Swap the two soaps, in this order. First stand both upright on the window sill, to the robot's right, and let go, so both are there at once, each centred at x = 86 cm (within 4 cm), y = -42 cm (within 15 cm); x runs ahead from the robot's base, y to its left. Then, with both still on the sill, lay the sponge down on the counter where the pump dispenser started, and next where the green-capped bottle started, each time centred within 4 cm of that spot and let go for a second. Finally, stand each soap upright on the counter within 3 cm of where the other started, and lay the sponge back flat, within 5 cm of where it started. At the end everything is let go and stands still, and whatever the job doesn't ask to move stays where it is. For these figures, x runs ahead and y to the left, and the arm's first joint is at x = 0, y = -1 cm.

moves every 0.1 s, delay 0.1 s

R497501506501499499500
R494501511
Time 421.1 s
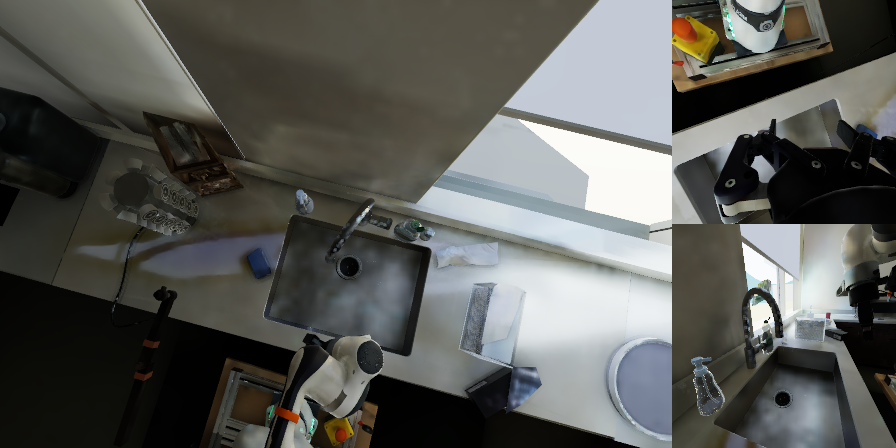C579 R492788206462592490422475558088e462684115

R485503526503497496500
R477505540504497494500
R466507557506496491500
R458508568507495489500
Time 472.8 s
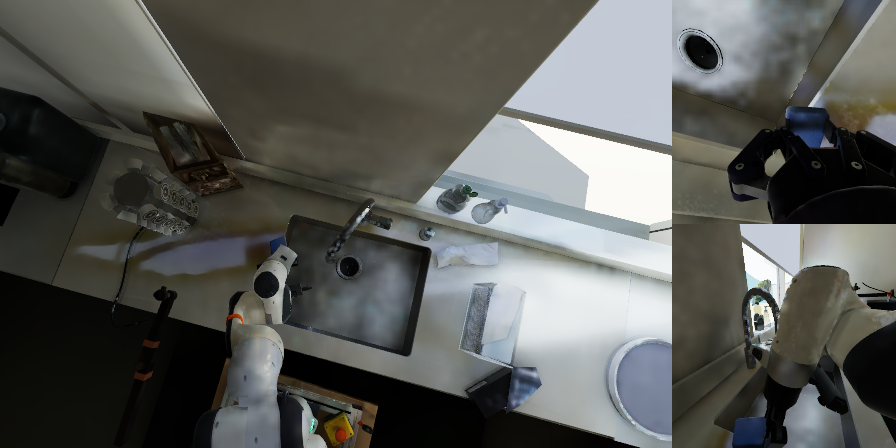C579 R457830275495596528401499485051e467688180

R574487437500516500490
R584488448500520500490
R588489456500523500490
R590491461499524501490
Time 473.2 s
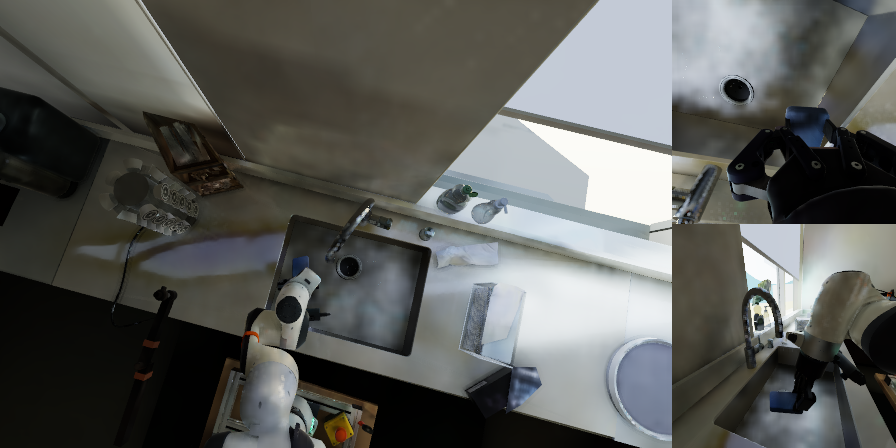C579 R477829262499596527400499501051e471684171

R589492464499525501490
R587493465498525501490
R585494466497525501490
R585494473497523502490
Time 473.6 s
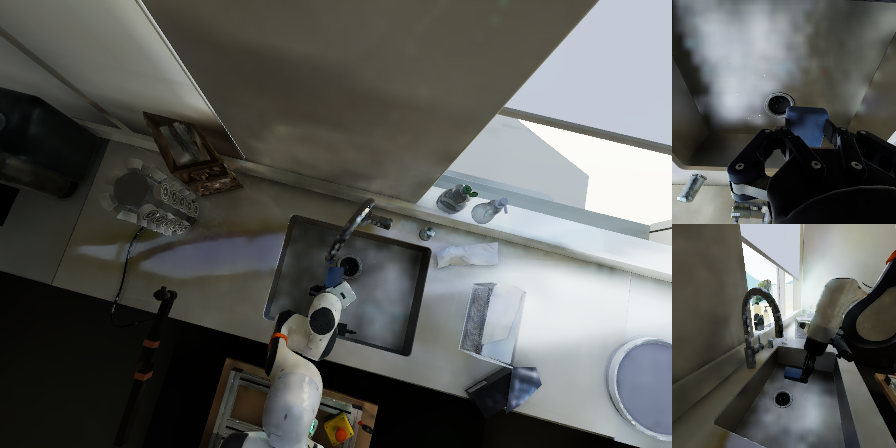C579 R506829253506597525403500525051e476683168

R585494482497521502490
R585495501498516502490
R585499517498512501490
R578503538498504501490
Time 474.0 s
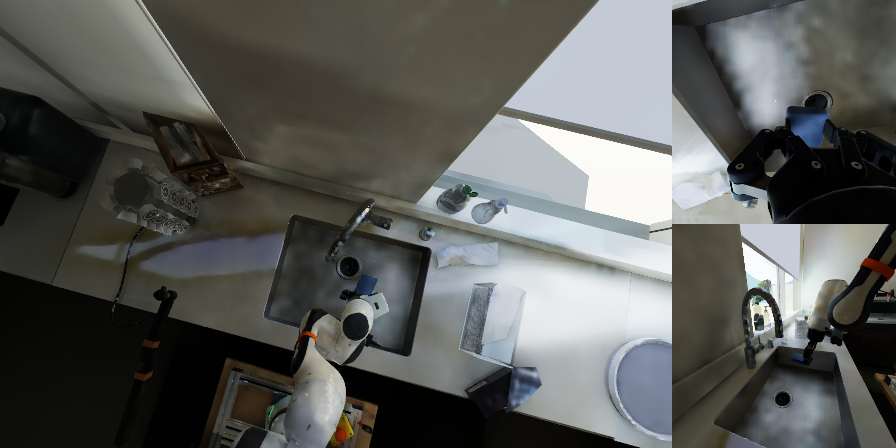C579 R535826248511597521411500546051e482684169

R572507554498499501490
R561510571499492502490
R552512582500488502490
R543512589500485503490
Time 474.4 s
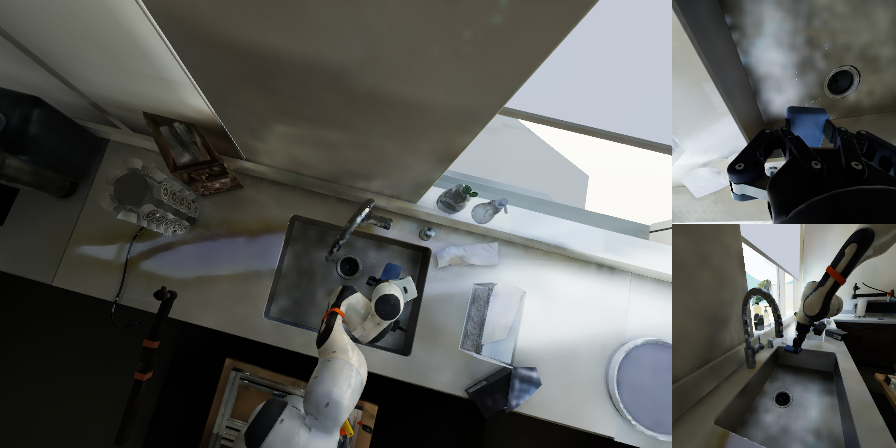C579 R554825263511597519409502542051e490691180

R538512591501484503490
R533510583501485503490
R530509575502486503490
R525512561502488503490
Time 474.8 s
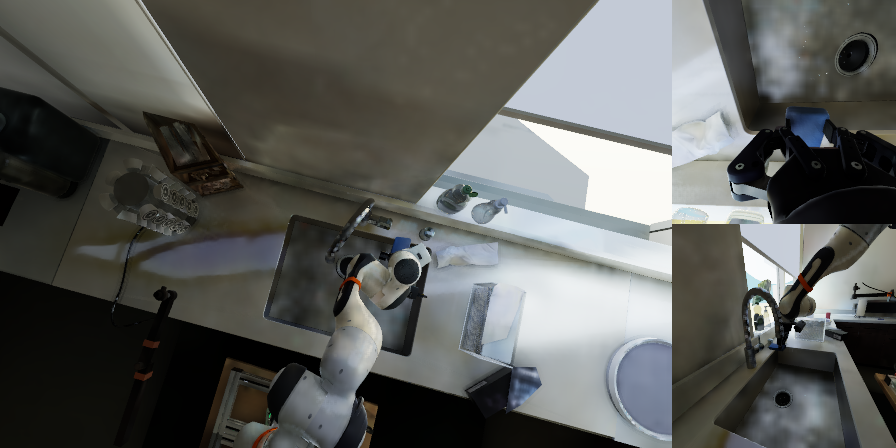C579 R564827286509598520404503528051e497703193

R521515551502490503490
R515520536502493503490
R510524525502496503490
R505522515502498503490
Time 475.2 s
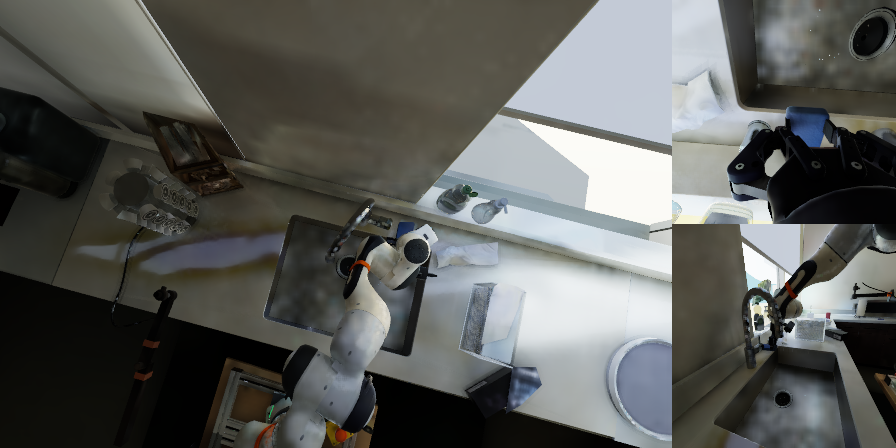C579 R569831296507598520402503520051e502712200

R502518510502499504490
R501512507502499503490
R501508507503499503490
R500504506503499503490
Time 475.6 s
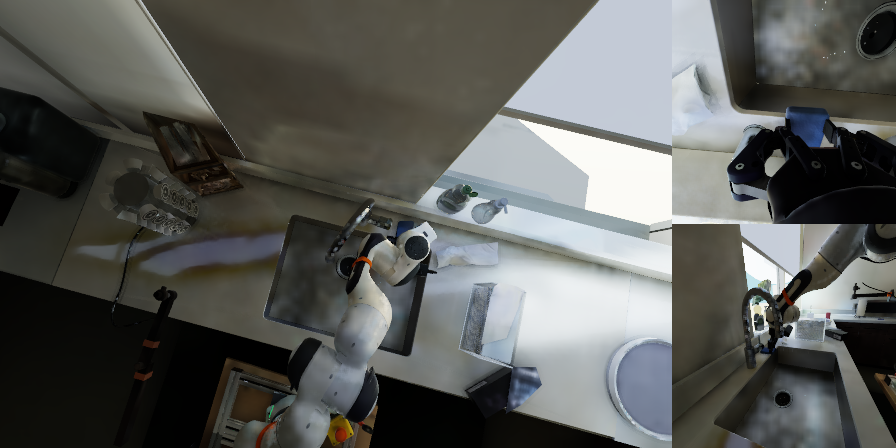C579 R570837298507598519402503519051e504717202

R500503505503500503490
R500502505503500503490
R500501505503500503490
R499501505503500503527
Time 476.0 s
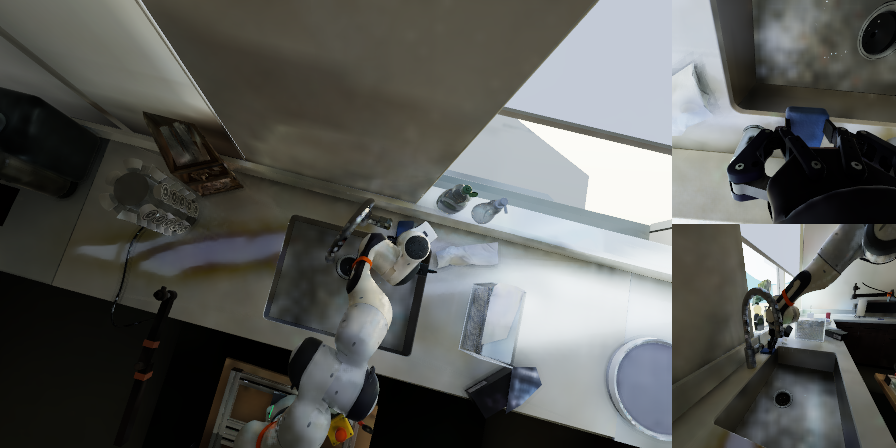C579 R570837298507598519402503519051e505717203

R499502504503500503527
R499501503503500503527
R500501503502500502520
R500494501501500501512
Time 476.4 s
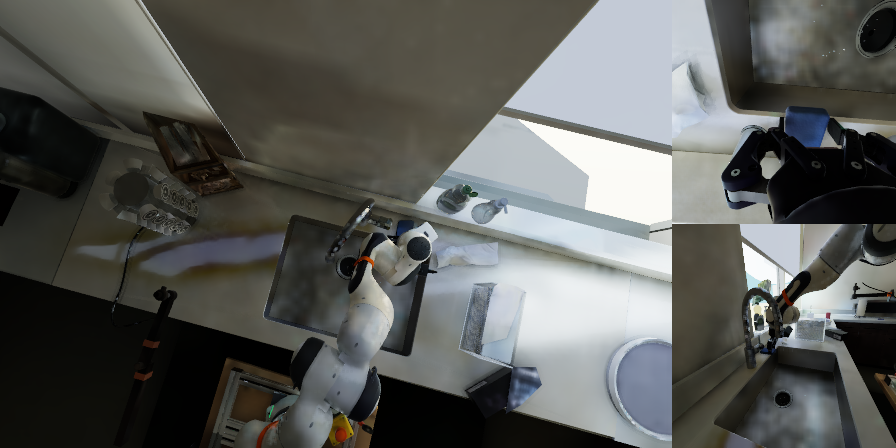C579 R570838299504598521402500519072e505718202

R499487499
R498480496
R496474493
R495474491
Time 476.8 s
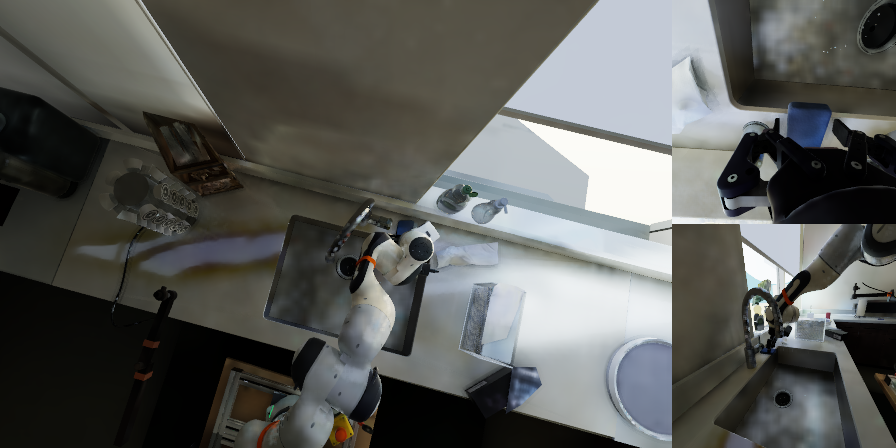C579 R571836300504597523402500519079e506718202

R493476489
R492482487
R492488487
R492493486
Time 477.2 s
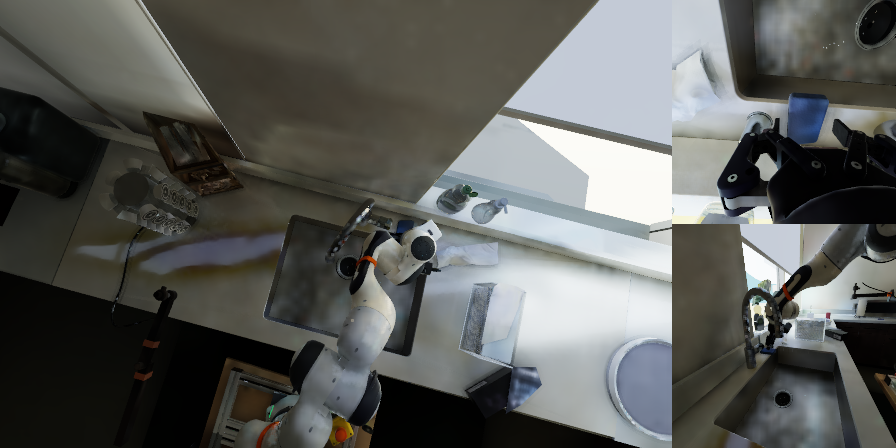C579 R571831301505597524402500519079e505716201

R492495486
R492495486
R492494486
R493494487
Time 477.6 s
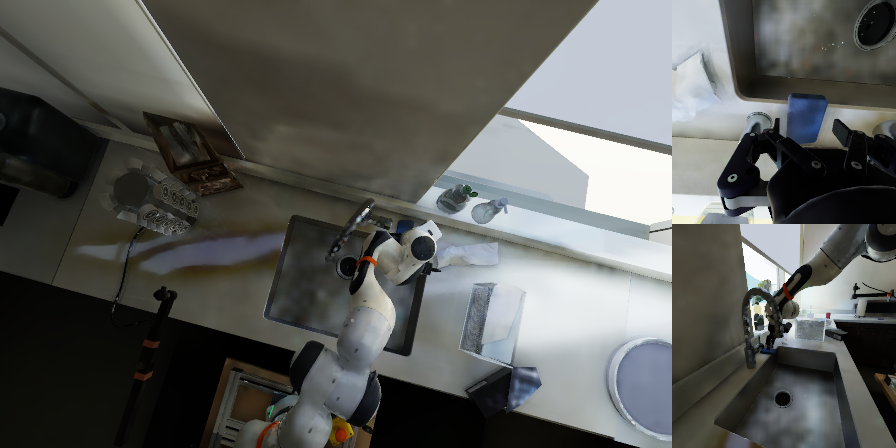C579 R571831300504597523402500519079e505715200

R495494489
R497496493
R499499496
hold
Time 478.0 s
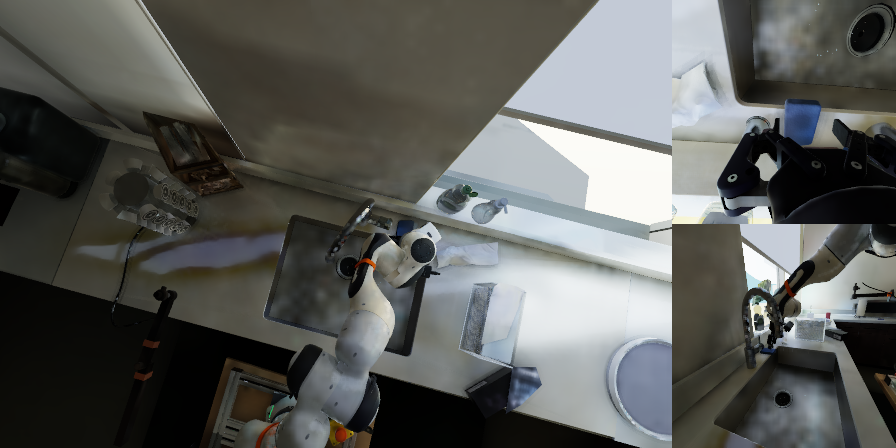C579 R569829297503598522402499519079e504712199

R501503501
R502503503
R502502503
R502501503
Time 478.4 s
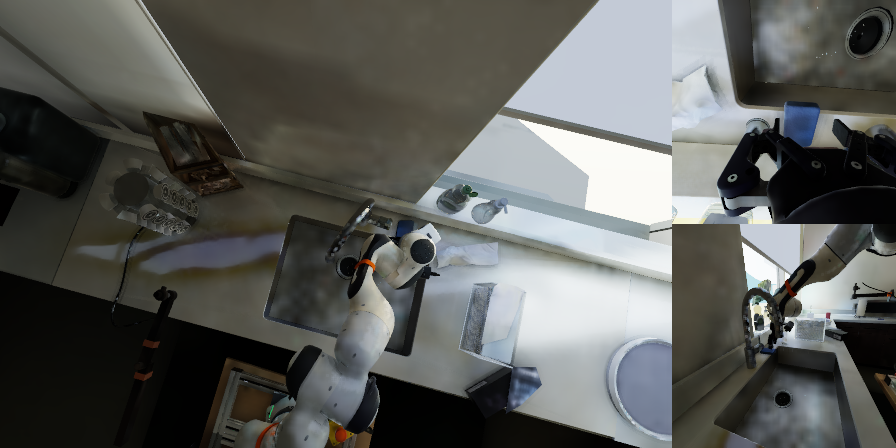C579 R569829297503598522402499519079e504712199

R502502503
R503502503
R503502503
R503502503
R503507504
R503513505
R504520507
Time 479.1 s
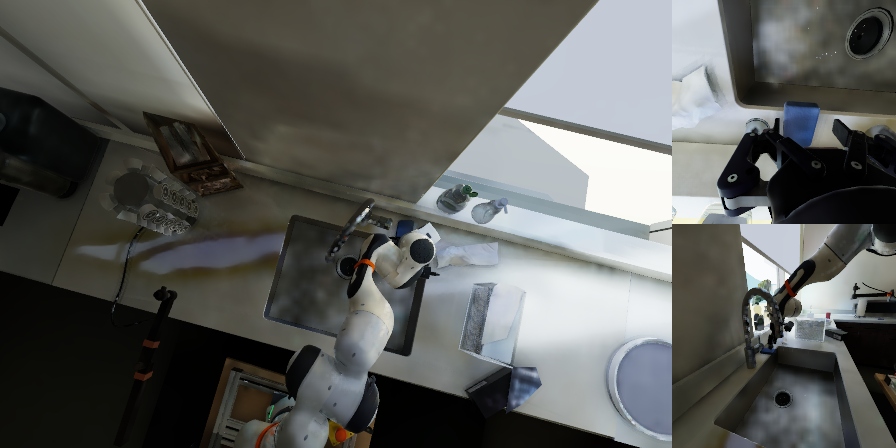C579 R568830297503598521402499519079e504713199

R505524509
R505523510
R504519511
R504512510
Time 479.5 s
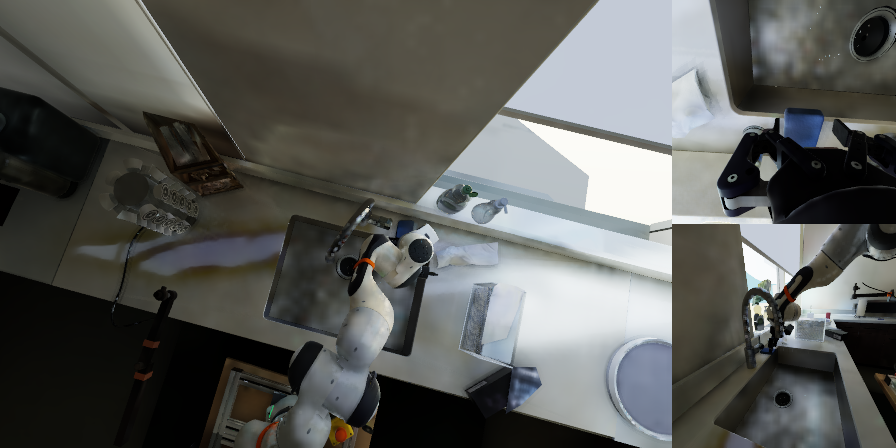C579 R569836297503598520402499519079e505715201

R503505509
R503501508
R502500507
R502500506
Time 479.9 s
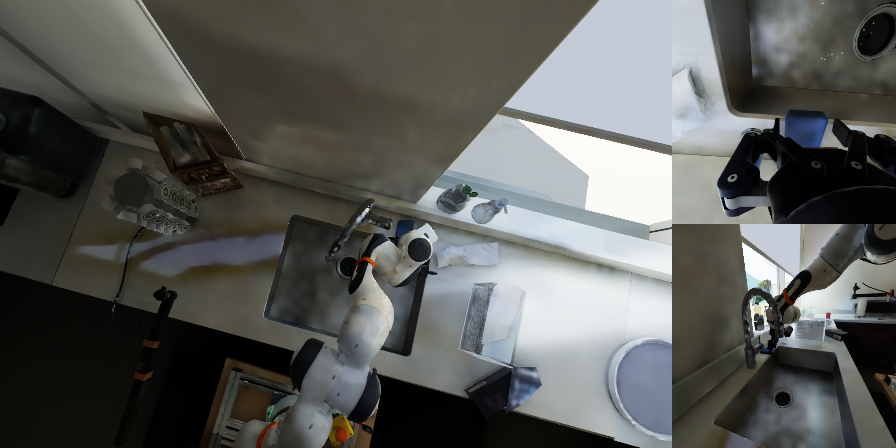C579 R569837298504598520402500519079e505717202

R502501506
R501501505502501500460
R501501504501501500460
R500501503501501500460
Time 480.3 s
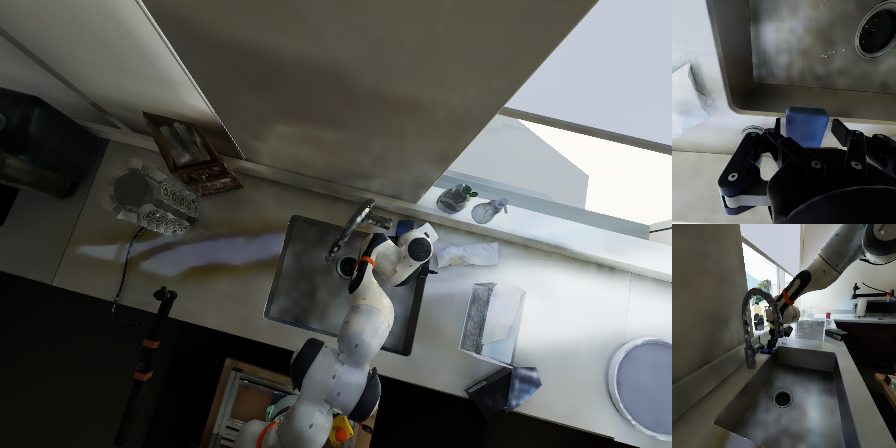C579 R570837299504598521402500519072e505717202

R500501502501501500460
R500500501501501500460
R499501500500501501460
R499496497500501501460
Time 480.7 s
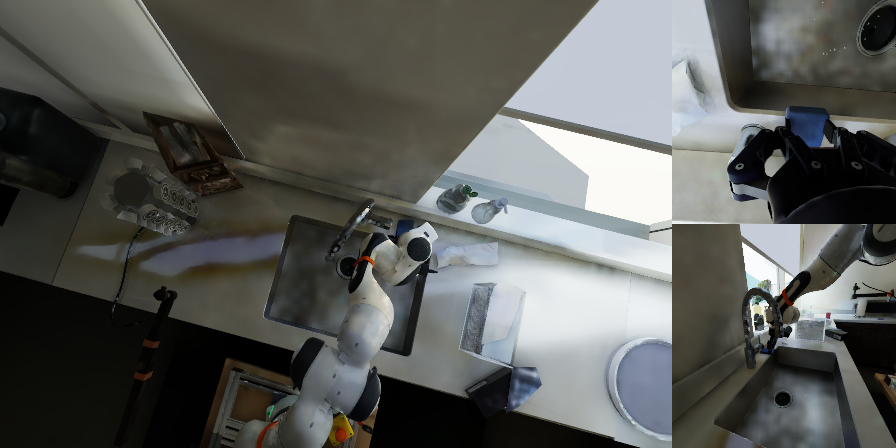C579 R570838300505597522402501519051e505718202

R499492495500501501460
R498483492
R497475488
R496472487
R493473485
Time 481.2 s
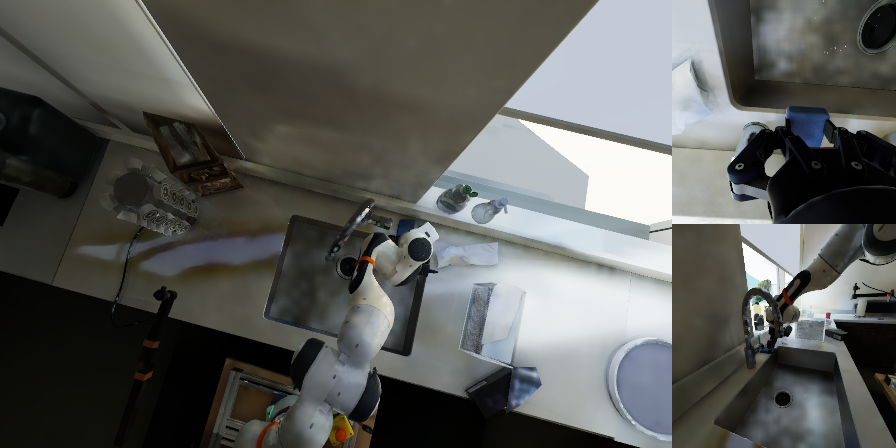C579 R571836300505597523402501519051e505717202

R491479483
R490486483
R490490483498500502490
R491493484497500502490
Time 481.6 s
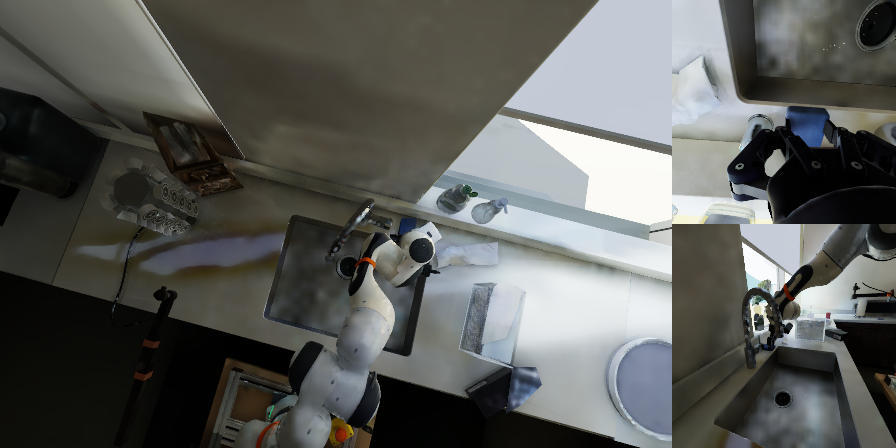C579 R571831300506597524402501520051e505715200

R491493485498500502490
R492492486
R493492487
R494493490
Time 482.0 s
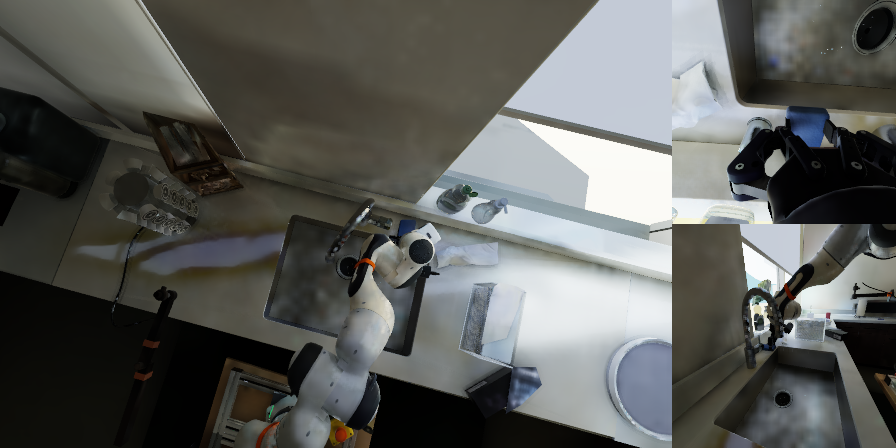C579 R570831298505597523402500520051e504713200

R496496494
R498499497
hold
R501503502
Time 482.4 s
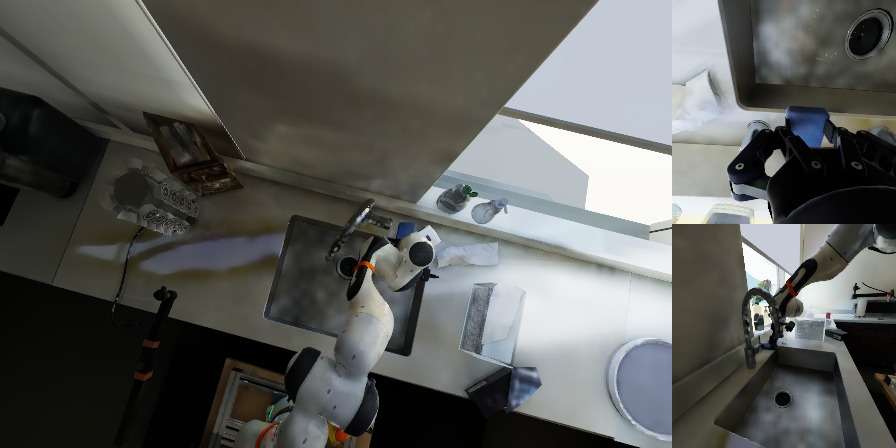C579 R568829295504597522402499520051e503711198

R502503503
R502502504
R502502504
R502502504
R502502504
R502502504
R502502504
R500501498500501499490
R498501492500502499490
R490499476500506499490
R483497460500510499490
R472492439500515500490
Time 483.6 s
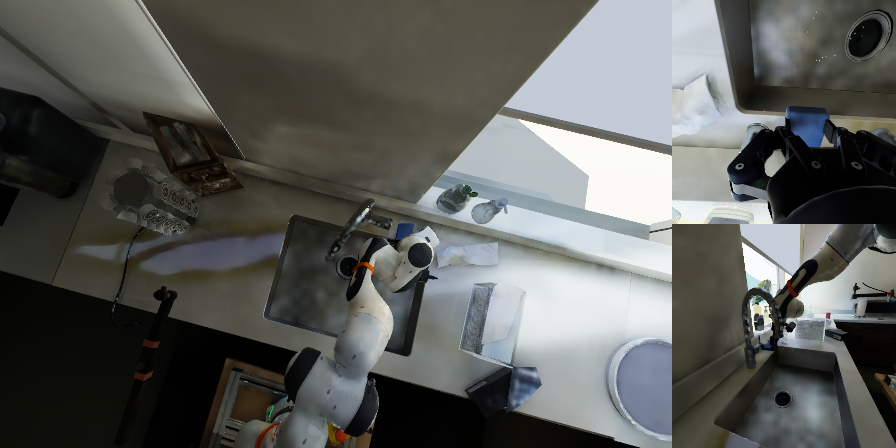C579 R568831293505597522403500522051e502708196

R463486423500518500490
R452481413500519500490
R443479408500519500490
R431479412501515500490
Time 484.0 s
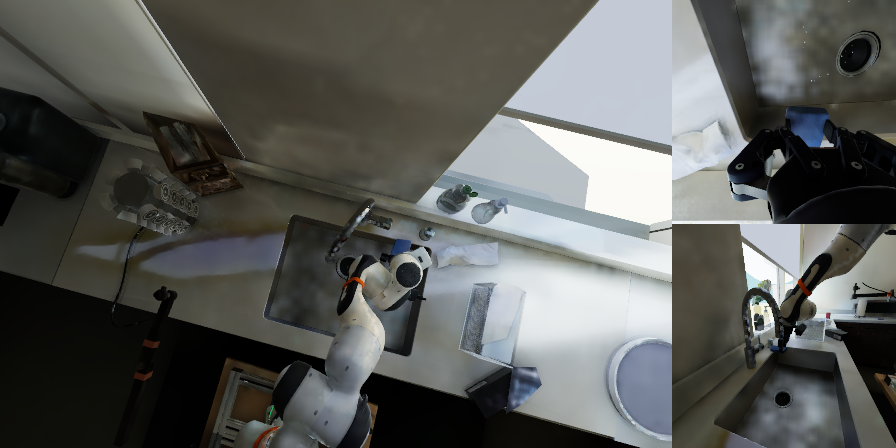C579 R560830275509598520407500538051e496699189

R423481416501512500490
R413483428501505500490
R407485439501500500490
R403487456501493500490
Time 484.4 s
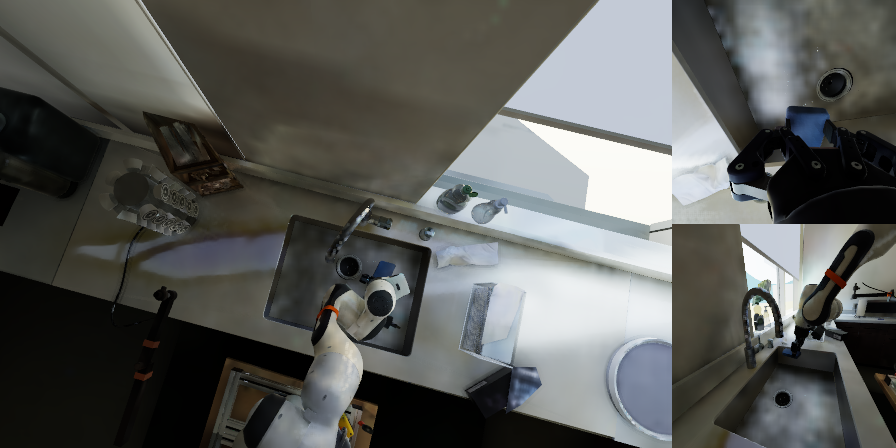C579 R542828258510598519410501544051e486689177

R401489468502488501490
R402491482502483501490
R403492492502480501490
R405494499502478500490
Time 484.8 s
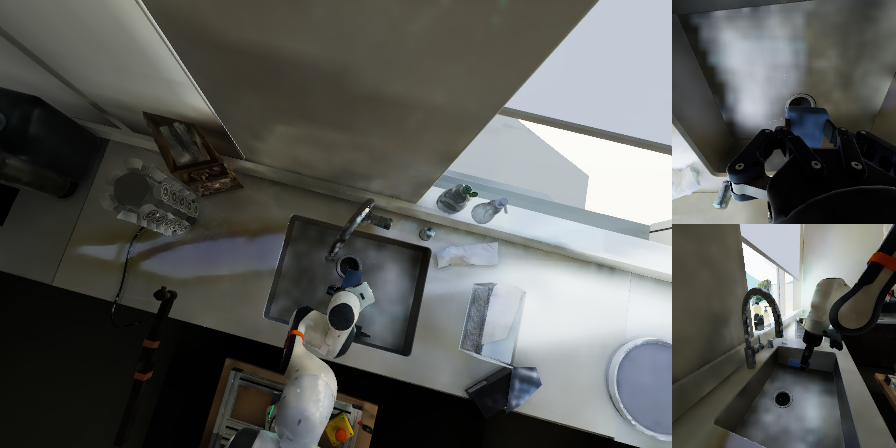C579 R510827252506598520404500528051e477683167

R407495503502477500490
R409496506501476500490
R411497507501476500490
R413498512501477500490
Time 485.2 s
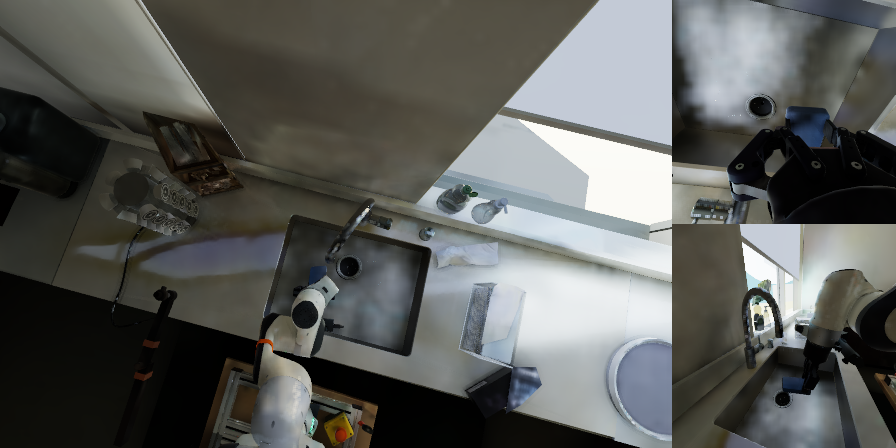C579 R485827255501598521400500507051e472682165

R415499516501478500490
R419500524501479500490
R422503530501480500490
R433506531500483500490
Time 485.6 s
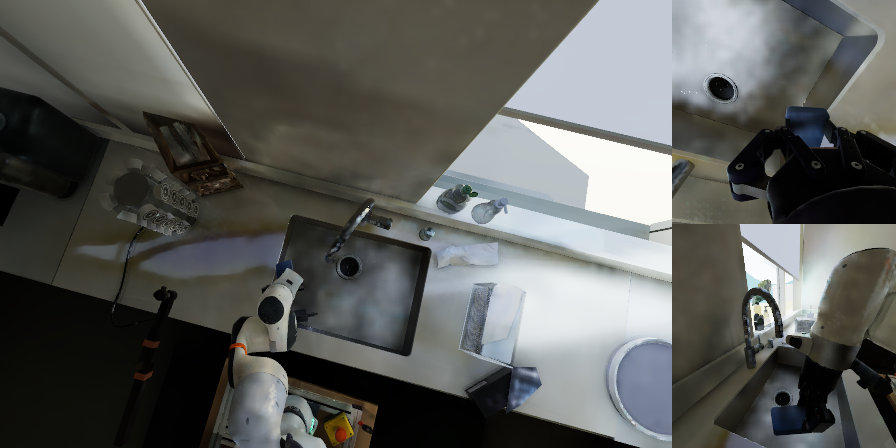C579 R455826261495597522402500481051e467683168

R443508530499486499490
R457513526499489499490
R467517522499491499490
R479522515498495499490
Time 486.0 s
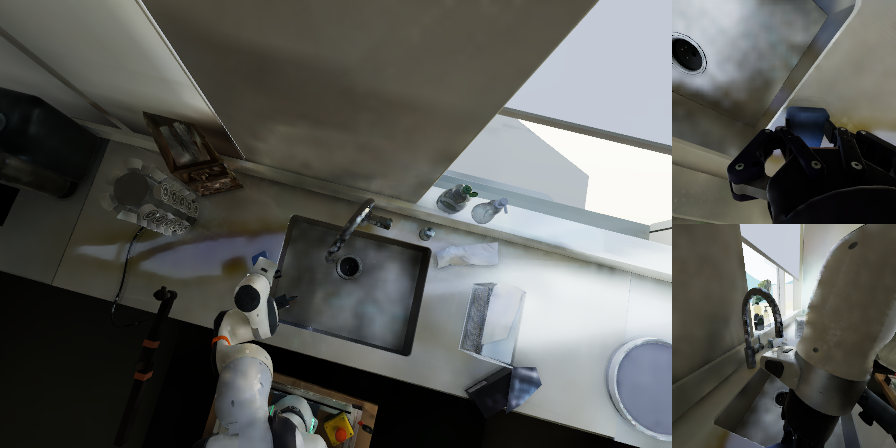C579 R439828268492597522405500468051e464686176

R488525510498497499490
R494523506
R498520505
R499515504
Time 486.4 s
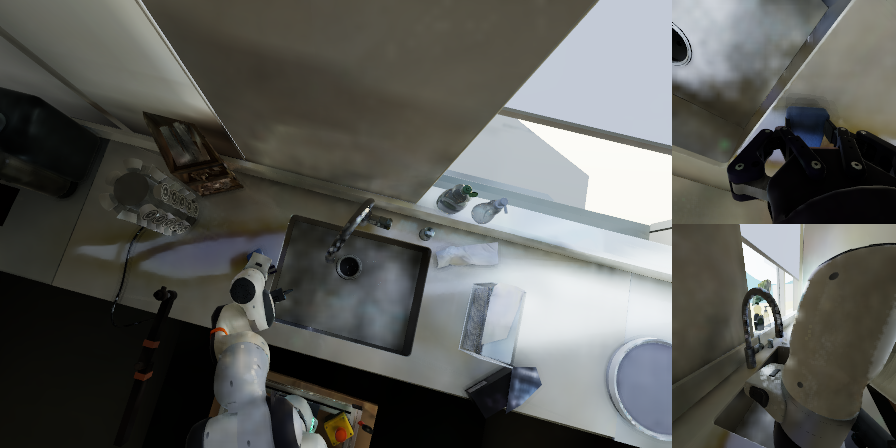C579 R436834270492598520407499464051e462689182

R500512504
R500507504
R500504503
R500501503
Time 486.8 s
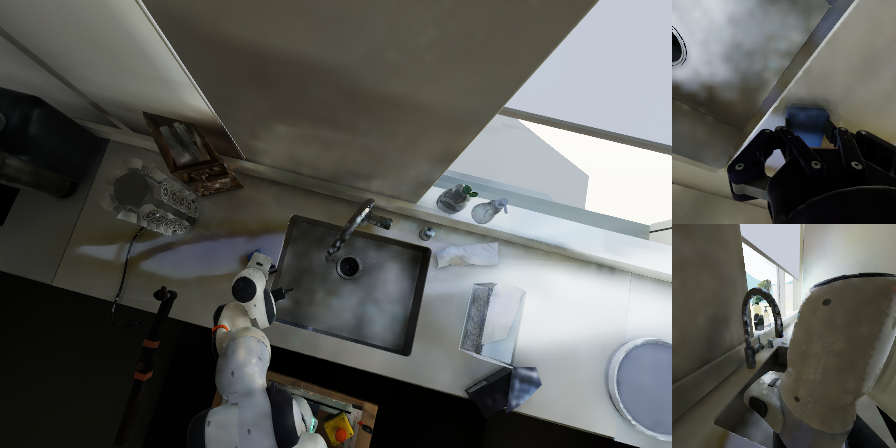C579 R436837270491598520407499464051e462691185

R501501502
R501501502501501500534
R501501502501501499534
R501501502501501499534
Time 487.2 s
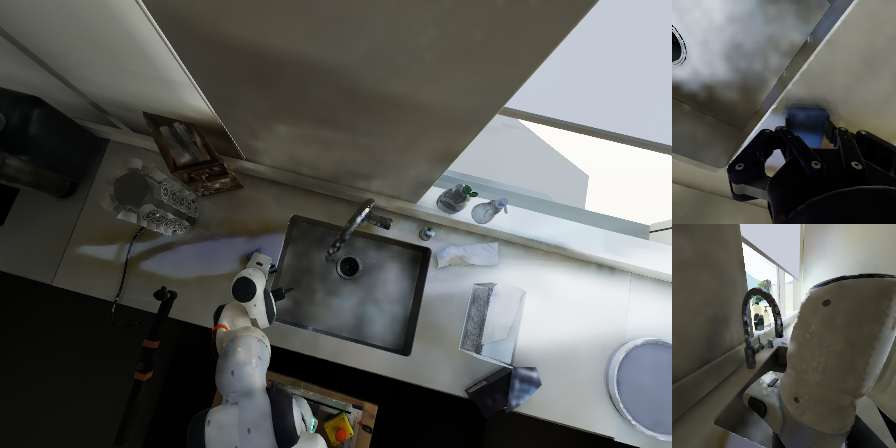C579 R436837270492598520407499464055e462691185

R500501501501501500526
R499501500501501500516
R500500500500500500508
hold
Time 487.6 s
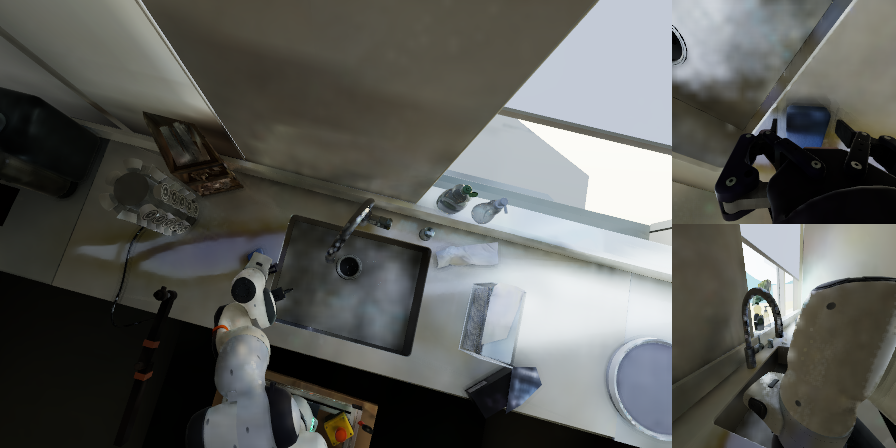C579 R436837271492597521406500465085e461691185

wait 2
R501492498
R502485496
R506467491500501500500
R511451486
R529443477498505500500
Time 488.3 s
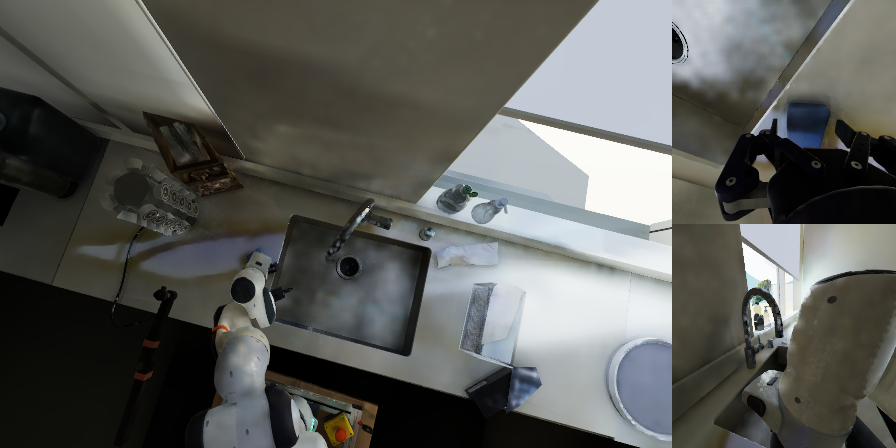C579 R436834272492597522406500466085e462689181

R545443468496509500500
R565447460496514500500
R578452455495517499500
R586458455496520500486
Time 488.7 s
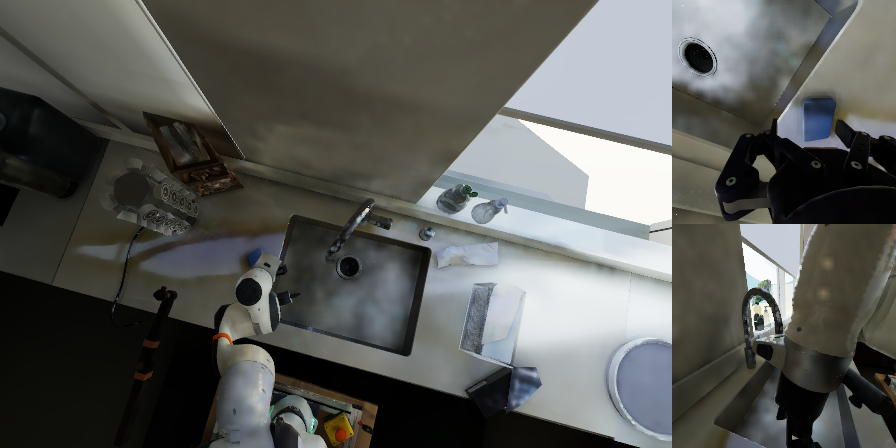C579 R448821269495598521403500476085e465683170

R589461457497522500486
R588464462498524501488
R587467466498526501500
R587470470499527501500
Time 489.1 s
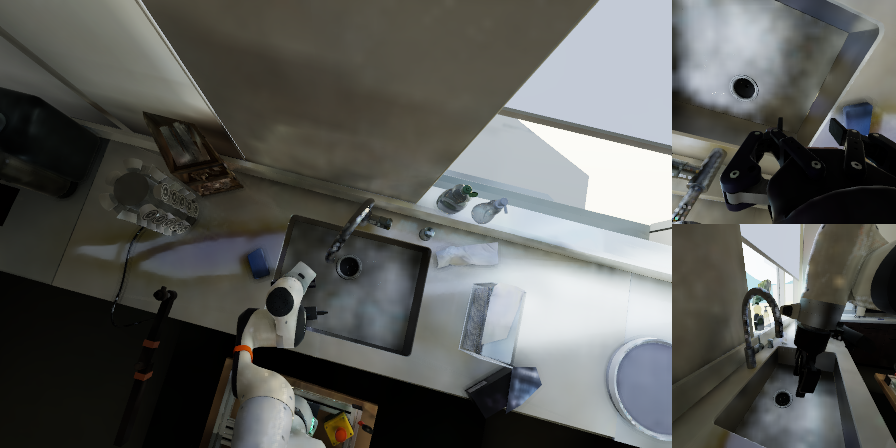C579 R479809260501598519400501501071e470679153

R587473473500528501500
R588475478501528500500
R588475482501527500500
R588474491502525499500
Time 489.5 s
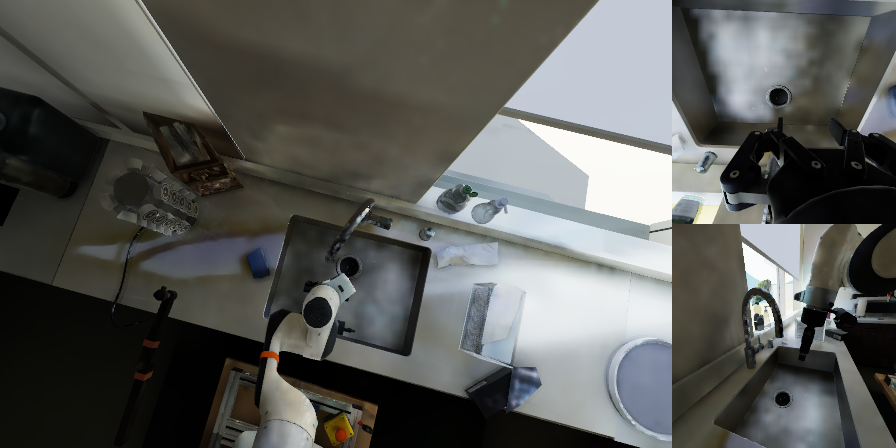C579 R507802255506598520405500530071e472679147

R588474499503523498500
R588475509505520497500
R588479517506518496500
R588483527507515495500
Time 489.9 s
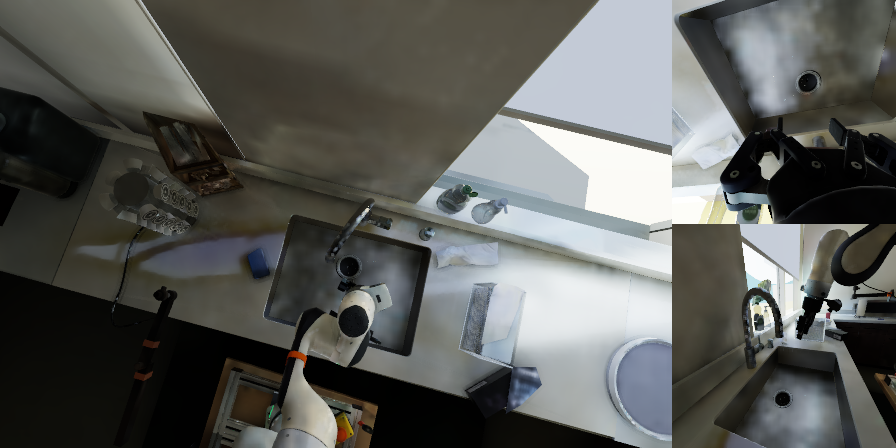C579 R530795254513596523412500548071e474679147

R589485535509512493500
R588488543510509492500
R587489549511507491500
R585490554513505491500
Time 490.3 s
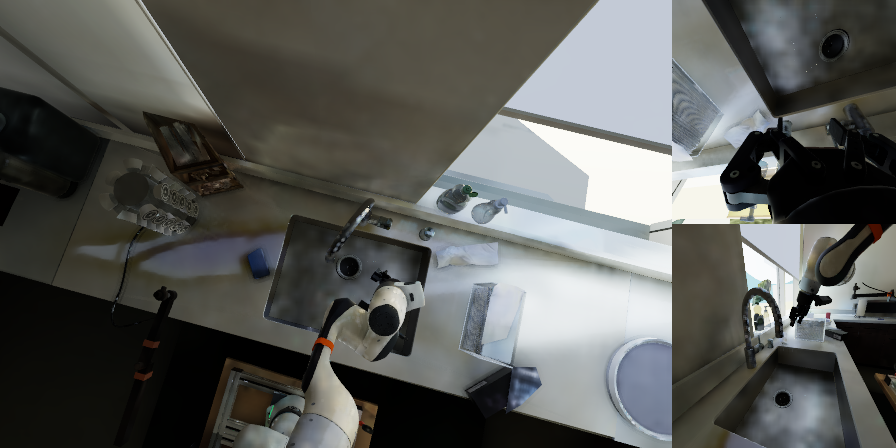C579 R559787264525591532420501560071e481681158

R585489557513503490500
R585489558514502489500
R587489558514502489500
R587489559514502489500
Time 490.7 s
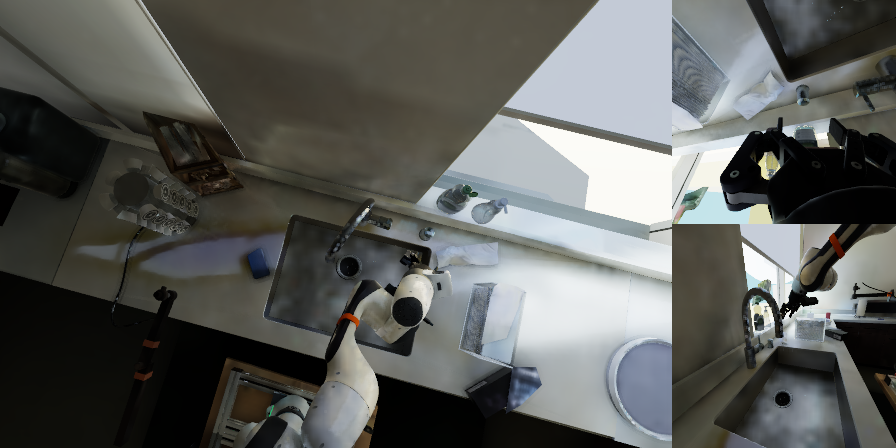C579 R583782278537582543423501564071e489687172

R587489559514502489500
R584489558514501490500
R581489556514501490500
R571491549513501492500
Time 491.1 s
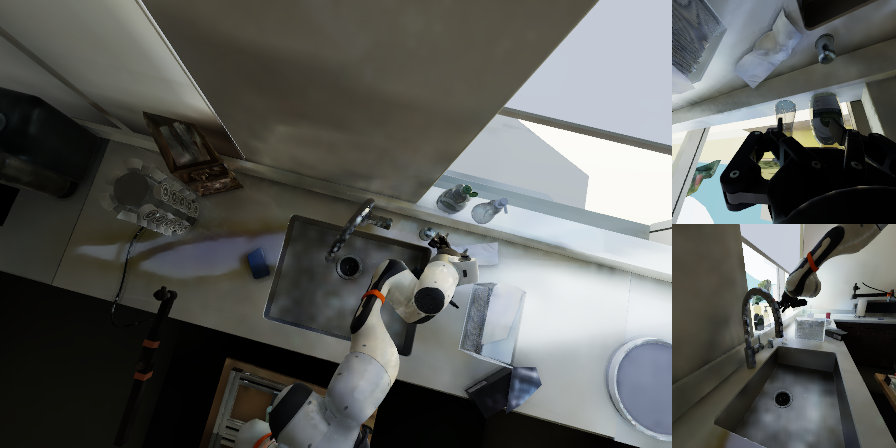C579 R606778292547572552424502565071e500697183

R563492543511501493500
R548494534509501495500
R536494527507500496500
R523496519506500498500
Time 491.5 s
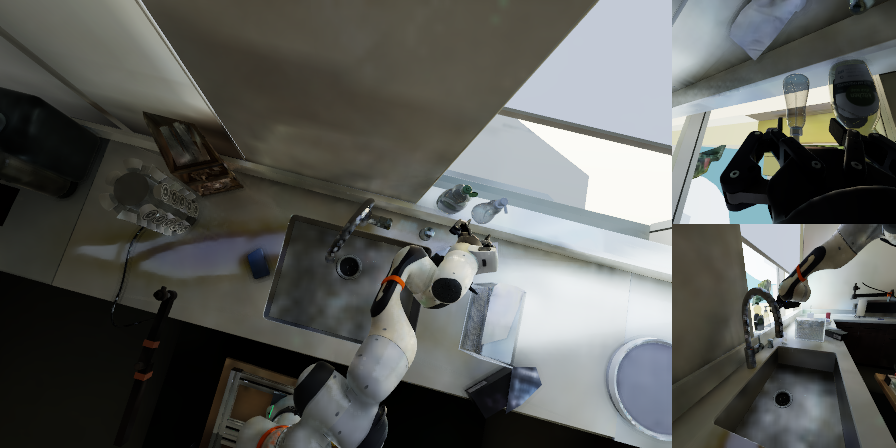C579 R619776301552565556426502567071e508706189

R514497512504499499500
R509498507503499500500
R506498504
R505498502
